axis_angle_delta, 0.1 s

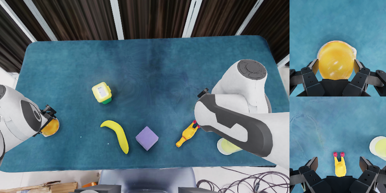R 382 -232 135, 0 0 -100, -76 -66 0, 85. L 332 474 48, -2 3 -100, -80 60 3, 71. Camera 135 20 860, 39 2 -92, 3 -100 -1

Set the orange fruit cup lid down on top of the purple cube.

right position: 0.0 0.0 0.0; rotation: -0.63 0.65 0.43 0.1; gripper: 8.5
left position: -0.7 -6.1 3.0; rotation: -0.82 -0.51 0.28 1.9; gripper: 3.1
